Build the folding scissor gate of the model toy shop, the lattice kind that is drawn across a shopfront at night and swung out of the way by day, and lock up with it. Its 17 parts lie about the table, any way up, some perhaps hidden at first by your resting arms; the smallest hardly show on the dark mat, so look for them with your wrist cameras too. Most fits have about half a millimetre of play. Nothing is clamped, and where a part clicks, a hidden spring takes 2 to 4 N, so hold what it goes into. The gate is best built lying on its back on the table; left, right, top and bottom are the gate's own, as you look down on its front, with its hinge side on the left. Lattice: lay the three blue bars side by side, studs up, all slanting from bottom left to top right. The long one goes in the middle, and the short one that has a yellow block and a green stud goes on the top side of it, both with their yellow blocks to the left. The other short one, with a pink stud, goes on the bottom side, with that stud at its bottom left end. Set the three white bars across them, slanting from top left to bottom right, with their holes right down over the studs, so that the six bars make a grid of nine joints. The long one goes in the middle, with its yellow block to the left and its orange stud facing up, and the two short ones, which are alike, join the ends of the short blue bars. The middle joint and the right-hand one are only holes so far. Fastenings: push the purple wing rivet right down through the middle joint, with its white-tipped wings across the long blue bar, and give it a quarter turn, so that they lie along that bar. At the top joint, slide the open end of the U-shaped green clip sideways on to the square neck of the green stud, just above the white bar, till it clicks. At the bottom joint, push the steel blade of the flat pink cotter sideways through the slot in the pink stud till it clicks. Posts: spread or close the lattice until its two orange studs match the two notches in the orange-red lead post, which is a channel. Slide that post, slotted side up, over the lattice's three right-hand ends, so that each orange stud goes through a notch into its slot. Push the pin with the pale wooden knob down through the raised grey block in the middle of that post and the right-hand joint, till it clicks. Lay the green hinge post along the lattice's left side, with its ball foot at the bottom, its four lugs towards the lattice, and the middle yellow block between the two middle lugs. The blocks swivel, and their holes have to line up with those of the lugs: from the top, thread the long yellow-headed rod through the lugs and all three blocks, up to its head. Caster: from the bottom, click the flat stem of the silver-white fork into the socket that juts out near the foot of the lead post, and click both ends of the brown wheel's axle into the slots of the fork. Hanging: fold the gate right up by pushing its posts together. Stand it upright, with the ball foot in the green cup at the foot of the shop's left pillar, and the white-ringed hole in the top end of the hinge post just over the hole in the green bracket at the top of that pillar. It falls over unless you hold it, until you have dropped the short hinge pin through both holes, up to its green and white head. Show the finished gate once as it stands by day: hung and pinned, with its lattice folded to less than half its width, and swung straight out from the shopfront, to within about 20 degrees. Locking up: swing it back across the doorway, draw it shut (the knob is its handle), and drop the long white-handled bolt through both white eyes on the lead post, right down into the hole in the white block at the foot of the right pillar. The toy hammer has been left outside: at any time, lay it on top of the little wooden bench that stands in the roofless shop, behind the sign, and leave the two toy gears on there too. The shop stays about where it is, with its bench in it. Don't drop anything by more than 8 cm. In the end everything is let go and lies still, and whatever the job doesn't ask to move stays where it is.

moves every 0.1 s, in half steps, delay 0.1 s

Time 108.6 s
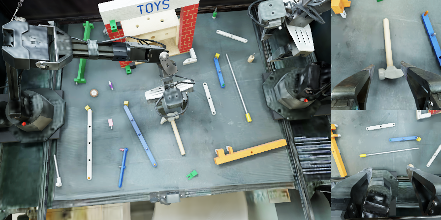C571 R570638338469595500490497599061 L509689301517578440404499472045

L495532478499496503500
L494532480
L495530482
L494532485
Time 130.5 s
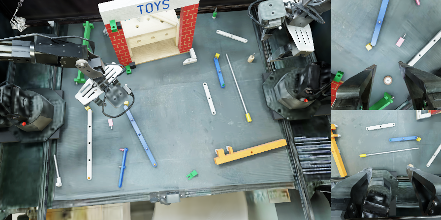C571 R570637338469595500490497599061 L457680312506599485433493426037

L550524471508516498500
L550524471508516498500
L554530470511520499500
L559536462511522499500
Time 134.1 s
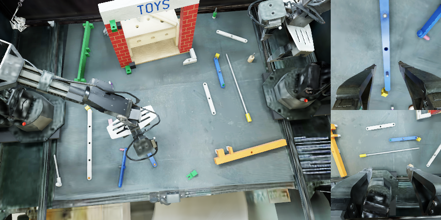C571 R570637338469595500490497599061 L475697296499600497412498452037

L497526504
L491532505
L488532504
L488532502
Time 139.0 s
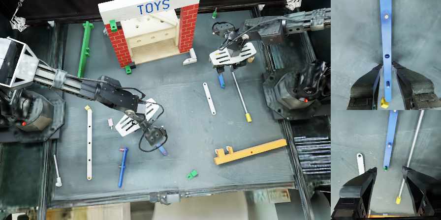C571 R557692350501600499596500529043 L478705301500600497425498434014

R499516507501512497500
R499514507502512499500 L501502502500500500490
R499514507501512497500
R499514507501512497500 L501502502500498500504
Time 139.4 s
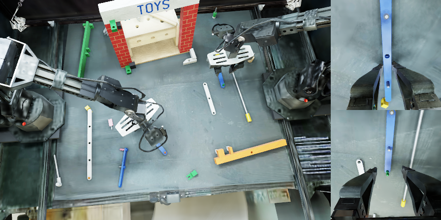C571 R556695351502600499598498522043 L478705301500600497425498434014

R501508506502508499500
R498500505 L501502502500500500490
R500498504
R502496504 L501502502500498500504
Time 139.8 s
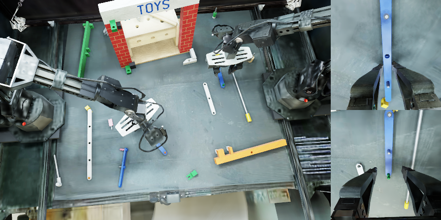C571 R556696351503600499598497518043 L478705301500600497425498434014

R501496502
R502496504 L501502502500500500490
R501496502
L501502502500498500522
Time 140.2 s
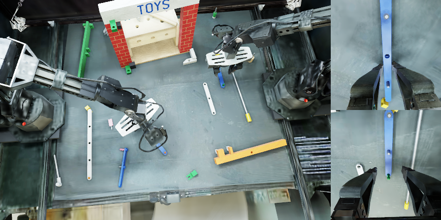C571 R556696351503600499598497518043 L478705301500600497425498434014

L501502502500498500522
L501500502500500500517
L503496501
L503496501
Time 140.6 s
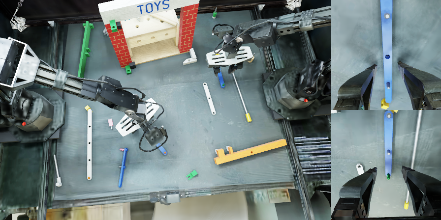C571 R556696351503600499598498518043 L478705302499600497425497433035

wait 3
L504496498
L504496500
L504496500
L504498500
hold
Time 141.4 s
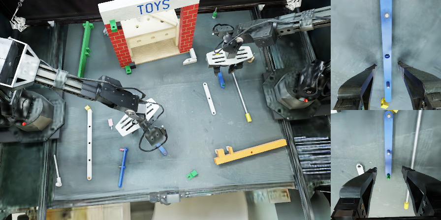C571 R556696351502600499598498518043 L477705302499600497425497433035

hold
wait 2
R500514500
R498524501
R500528500
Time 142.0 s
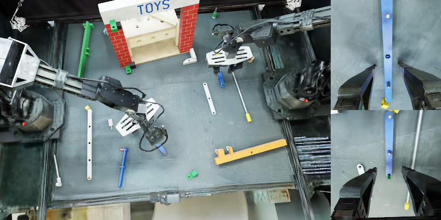C571 R555697352502600500598499518043 L478705302499600497426497433035

R503526501
R503524501
R504524500
R504522500
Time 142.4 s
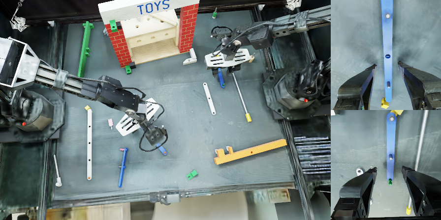C571 R555700352501600500598499518043 L478705302499600497426497433035

R506522499
R506524499
R504518500
R504512500
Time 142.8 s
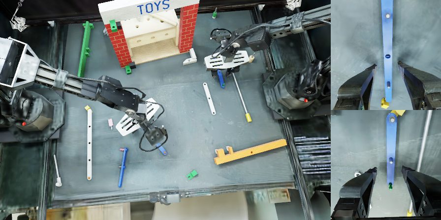C571 R555703352501600500598499518043 L478705302499600497426497433035

R506508499
R506506499
R506506499
R502504499
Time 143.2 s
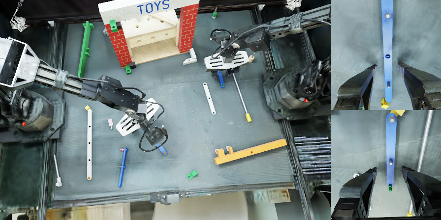C571 R556704352502600500598498518043 L478705302499600497426497433035

hold
R502502499500500500466
R500500500500500500466
R500500500500500500479
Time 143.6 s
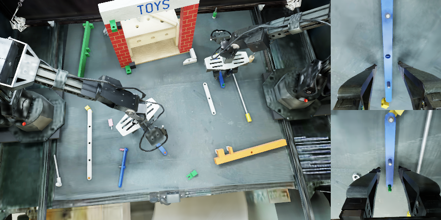C571 R556704352502600500598498518013 L478705302499600497426497433035

hold
hold
hold
R500500500500500500505
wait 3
R500478500 L498488501
R500454500 L499478498
R476444485501494502500 L500462500
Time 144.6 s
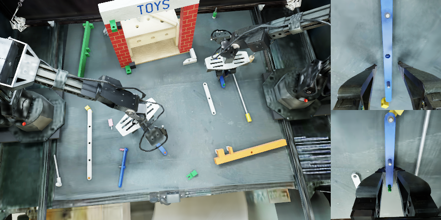C571 R557702351504600499598496518013 L477705302498600497426496433035

R449444472501490502500 L504450500
R447456467502488504500 L504454500
R440472459501484502500 L496452497501492493500
R432486456501482502500 L487446498503486489500
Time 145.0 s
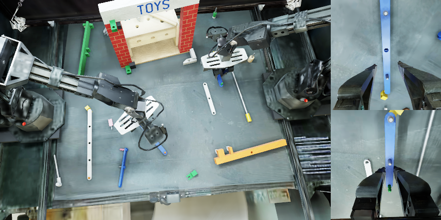C571 R550695347503600499597497523013 L477699302499600497426497433035

R427494450501482502500 L479444495503484489500
R425494447501482502500 L467458493503482489500
R423494448501482502500 L460472489504478487500
R426492449499482503500 L460478492503476485500
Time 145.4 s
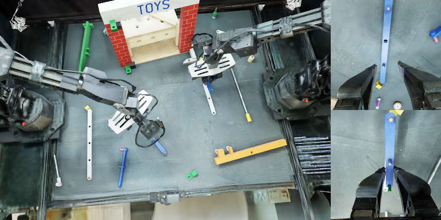C571 R538694339504600500594496533013 L474691302506600499436503423035

R426492449499482503500 L460480492503476485500
R424492445499480503500 L461480494502476483500
R424492445501480502500 L460482492501478484500
R423492443500480504500 L460482492501478484500
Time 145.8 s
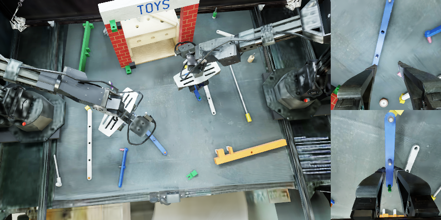C571 R526694331504600500591496542014 L469688301516599502450510414035

R423490443500480504500 L458484493499476485500
R425488447500480504500 L460486492499478485500
R424488445500480504500 L459486494498478483500
R423486443500480504500 L461486494496478484500
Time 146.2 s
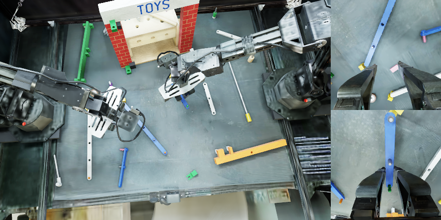C571 R514695323504600500586496551014 L463684300526597504466512407035

R425486442500480504500 L461488494496478484500
R425486442500478504500 L459488494494478485500
R425486442500478504500 L459488494493480483500
R427486443500480504500 L461490495493480486500
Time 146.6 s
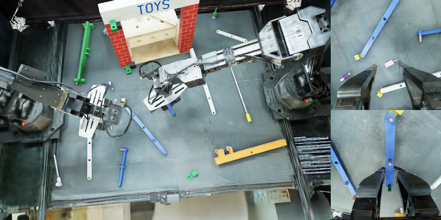C571 R502695315504600501580496560014 L458681299535593504483511402035

R450484461500486504500 L473498496495488491500
R466496470500490504500 L469496496493486490500
R475506477500494504500 L463492494490482485500
R478508480500494504500 L464492496491482487500
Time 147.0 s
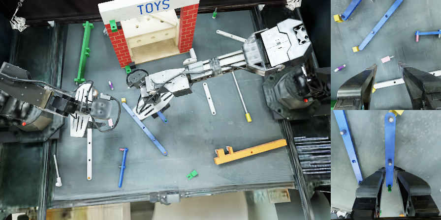C571 R496697311505600501577495564014 L454678299543590503495506400035

R484504482499494507500 L469496496492486489500
R487498484499496507500 L473498496494488492500
R490494485499496507500 L474500498495490494500
R493496486500496504500 L476502497495492496500
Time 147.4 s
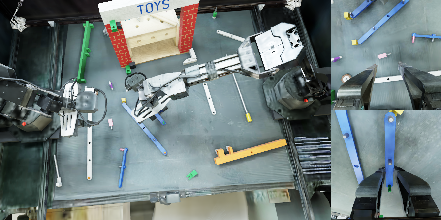C571 R494700310504600501576496564014 L450675298550587502505499400035

R496496488 L479504499495492496500
R496496488 L483506498498494496500
R496498488 L487508500
R496502488 L491510500
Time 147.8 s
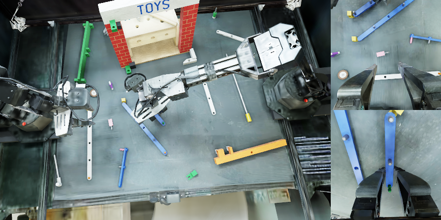C571 R494702311504600501576496564014 L448673298553585501509495401035

R498498488 L494512501
R498494488 L496512500
R498488488 L496512500
R498488488 L496514500
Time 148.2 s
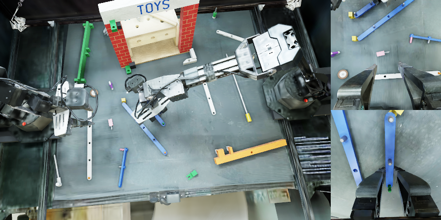C571 R494703311504600501576496564014 L448673298553585501509496401035

R498488488 L496512500
R498488488 L498508501
R497488490
R496488493
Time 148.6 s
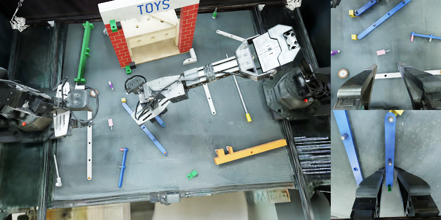C571 R494703309504600501576496565014 L447675298552585502509497400035

R496488497
R496488502
R496488500
R498492501
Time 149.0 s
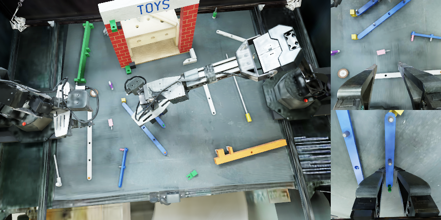C571 R494702309503600501575497566014 L447675298552585502509497400035

R498496501
hold
hold
hold
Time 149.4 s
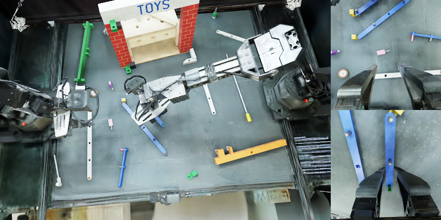C571 R494702309503600501575497566014 L447675298552585502509497400035

R500506500
R499512498
R497514499
R500514500
R502514499
R503514501
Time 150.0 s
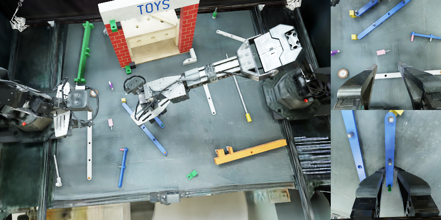C571 R493702309501600501575498566014 L447675298552585502509497400035

R504514503
R504514503
R504514500
R504514500
R503512501
R503508501
R501504502
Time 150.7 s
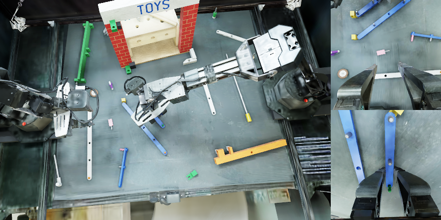C571 R493703309502600501575498566014 L447675298552585502509497400035

hold
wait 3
R502506499
R502508499
R503508501
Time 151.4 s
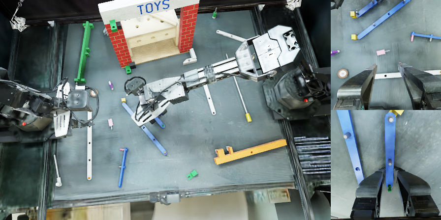C571 R494704309503600501575497566014 L447675298552585502509497400035

R503504501
hold
hold
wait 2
R500504500500500500522
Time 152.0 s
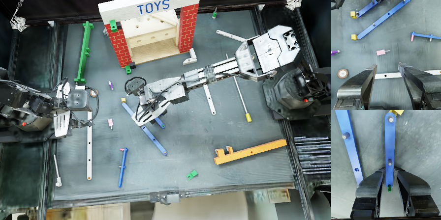C571 R494704309502600501575498566014 L447675298552585502509497400035

R500504500500500500522
R500500500500500500515
hold
hold
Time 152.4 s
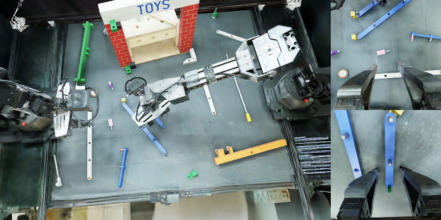C571 R494705309502600501575498566035 L447675298552585502509497400035

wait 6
R503490501 L509502491486502491500
R500478500 L516506483473504483500
R498460501 L523508479466502475500
R496444500 L526506477465500471500
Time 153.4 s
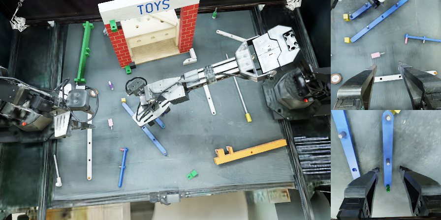C571 R495704309505600501575495566035 L449675295559580491505485401035

R514430506497492506500 L528506472471502470500
R535426511497482506500 L528506476475502470500
R542438516497482506500 L523506479481502476500
R555458519497482506500 L524506481486500478500
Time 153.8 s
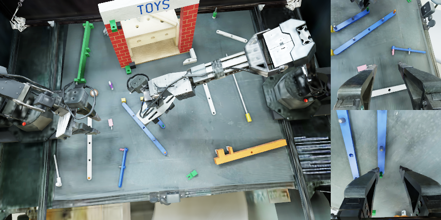C571 R501695310504600501569497572035 L454675289571566477498470405035

R565472525497480506500 L526508477490500476500
R573478527497478506500 L528510472493502474500
R551482523497484506500 L519508476494504480500
R552484522497484506500 L517508477502502483500
